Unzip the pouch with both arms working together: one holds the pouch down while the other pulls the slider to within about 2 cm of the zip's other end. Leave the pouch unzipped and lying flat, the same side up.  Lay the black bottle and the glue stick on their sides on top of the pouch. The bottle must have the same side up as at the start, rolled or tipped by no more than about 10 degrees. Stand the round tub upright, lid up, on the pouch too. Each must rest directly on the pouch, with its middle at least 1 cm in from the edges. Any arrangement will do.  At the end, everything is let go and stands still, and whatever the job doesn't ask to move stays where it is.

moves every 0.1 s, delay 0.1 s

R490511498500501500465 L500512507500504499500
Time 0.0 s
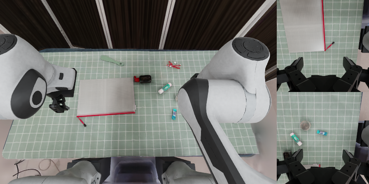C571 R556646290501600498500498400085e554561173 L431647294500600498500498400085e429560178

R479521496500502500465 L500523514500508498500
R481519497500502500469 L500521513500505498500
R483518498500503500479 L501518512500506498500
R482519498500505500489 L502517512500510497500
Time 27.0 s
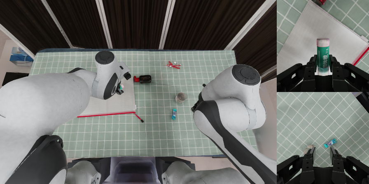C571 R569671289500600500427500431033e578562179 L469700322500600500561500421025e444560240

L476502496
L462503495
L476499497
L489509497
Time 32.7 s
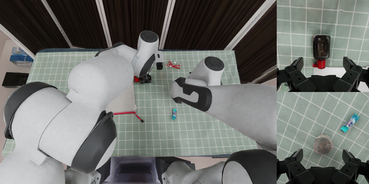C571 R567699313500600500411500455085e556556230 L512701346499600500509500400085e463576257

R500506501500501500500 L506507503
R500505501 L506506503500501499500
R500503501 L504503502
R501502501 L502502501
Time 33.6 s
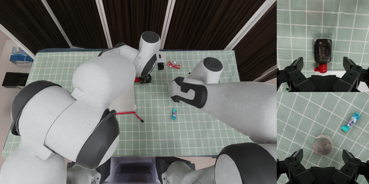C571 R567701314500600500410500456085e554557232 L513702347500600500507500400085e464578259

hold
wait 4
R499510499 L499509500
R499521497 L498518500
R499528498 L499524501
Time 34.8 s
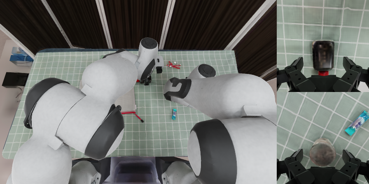C571 R567713313500600500410500456085e547562244 L513713347500600500507500400085e466583262

R499507501 L501506500
R499506501 L500505501
R500507500 L500506501
R500507501 L500506500
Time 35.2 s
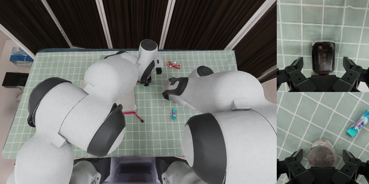C571 R567716313500600499410500456085e545563247 L513716347500600500507500400085e467584263

R499506502 L500506500
R500507501 L500506500
R501504501 L500503500
hold
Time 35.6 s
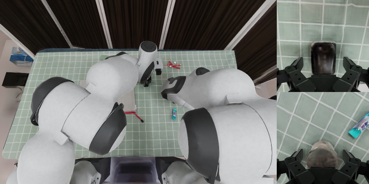C571 R567719313500600499410500456085e545565249 L513718347500600500507500400085e467585264

R499498501
hold
hold
hold
hold
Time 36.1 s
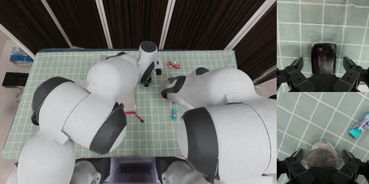C571 R567718313500600500410500456085e545565249 L513718347500600500507500400085e467585264

hold
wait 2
R500501500500500499460 L500501500500501500460
R500502500500500499460 L500502500500501500460
R500502501500500500460 L500502500500500500460
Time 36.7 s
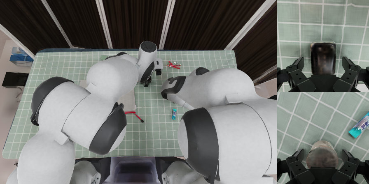C571 R567718313500600500410500456072e545565249 L513718347500600500507500400072e467585264

R501501501500500500460 L500501501500500500460
R501501501500500500460 L501501501500500500460
R500501501500500500460 L501501501500500500460
R500501501500500500460 L501501501500500500460
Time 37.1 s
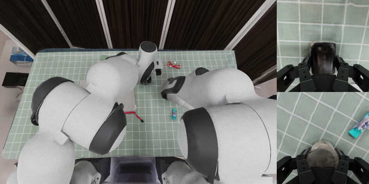C571 R567718313500600499410500456053e544565249 L513718347500600500507500400050e467585264

R500501501500500500460 L501501501500500500460
L500501501500500500460
hold
hold
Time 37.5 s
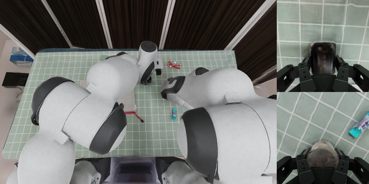C571 R567718313500600500410500456053e545564247 L513718347500600500507500400050e467584263

R500485500 L500485500
R499469500 L499469500
R481459498 L484455496
R465463494 L468456493
R460482494 L460478491
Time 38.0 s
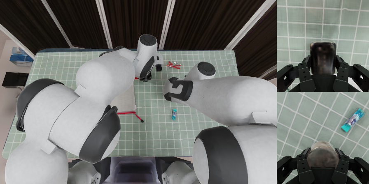C571 R560705313500600500410500456053e548559238 L507703346500600500507500400050e463578260

R465495495 L464494491
R469502496 L467501492
R479500498 L479498495
R478499498 L477495495
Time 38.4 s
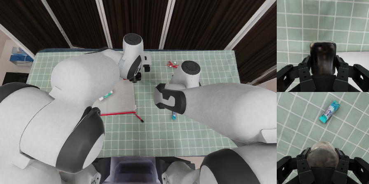C571 R546704312500600499410500456053e548557233 L494702344500600500507499400050e456572256

R475499497 L473497493
R462499496 L463499492
R475499498 L476497495
R481500499 L480497495
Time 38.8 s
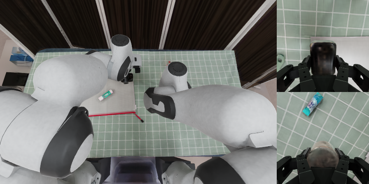C571 R534704311500600500410500456053e545557233 L482702342500600500507500400050e451568254

R475500499 L475498493
R461500496 L462498492
R476500498 L475497494
R481500499 L481497494
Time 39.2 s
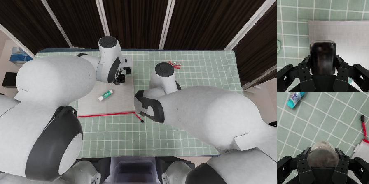C571 R523704310501600500410500455053e542558233 L470702340500600500507500400050e447566252

R475499498 L476499494
R461499496 L461498492
R476500498 L475497494
R482500500 L481497494
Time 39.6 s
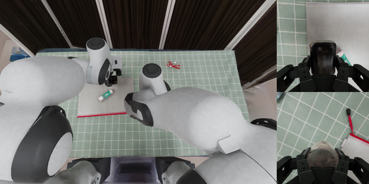C571 R511704310501600500410500455053e538559233 L459702338500600500507500400050e443564250

R475499499 L477498494
R461499496 L462498492
R475501497 L475497494
R481500499 L482499494
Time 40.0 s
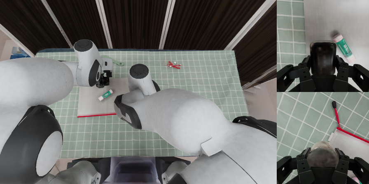C571 R499704309501600500410500455053e533560233 L447702336500600500507500400050e439563249

R476499499 L477500494
R462499497 L462500492
R476501498 L476498495
R485510500 L488509496
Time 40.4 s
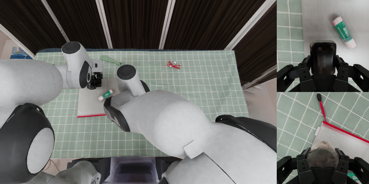C571 R488704308501600500410500455053e528562234 L436702334500600500507500400050e436563249

R486515500 L491518496
R478518499 L482522496
R482514499 L485515498
R493504501 L496505499
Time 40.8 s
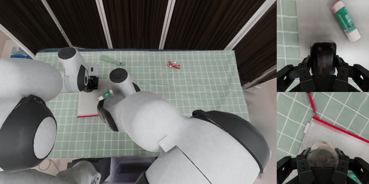C571 R482711308501600499410500456053e522566237 L431710333500600500507500400050e436565252

R498505501e500502505 L500507499
R500508501 L500509500
R500511501 L499510500
R499508501 L500507501
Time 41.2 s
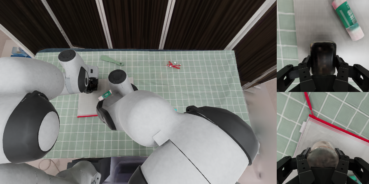C571 R482714308501600499410500456053e520567239 L430714332500600499507499400050e436566255

R498505500 L501505500
R500505501 L500506500
R500506501 L500507500
R499506501 L500505501
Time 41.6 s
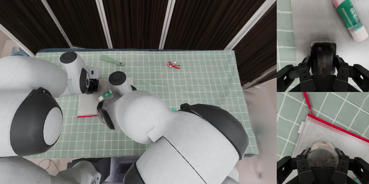C571 R481717308501600499410500456053e518569240 L430717332500600500507500400050e436568257

R499503500
hold
hold
hold
R500500500501500500533 L500499500500500500534
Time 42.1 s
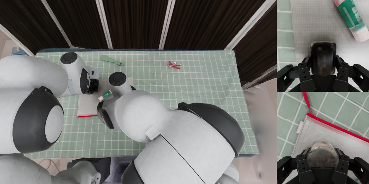C571 R481718308500600499410500456053e518569241 L430717333500600500507500400050e436568258

R500499500501500500533 L500499499500500500534
R500498500500500500533 L500498499500500500534
R500497500500500500524 L500497499500500500526
R500482500500500500515 L500482499500500500518
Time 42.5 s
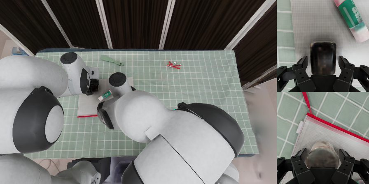C571 R481718308500600500410500456080e519568239 L430717333500600500507500400075e436567256

R501467500500500500506 L499468499500500500509
R507450499 L494451498
R513445498 L489446496
R521446499 L482447496
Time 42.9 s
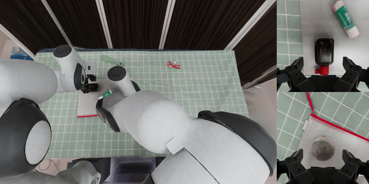C571 R483700308500600500410500456085e529562233 L428699333501600501507501400084e433561246

R524449498 L478450496
R523459499 L478461496
R520468498 L481469497
R511486499 L491486498
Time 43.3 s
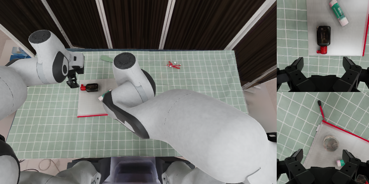C571 R491682309500600500410500456085e543556226 L420682332501600500507500400084e428556234

R505496499 L497496499
R500502499 L500502498
hold
hold
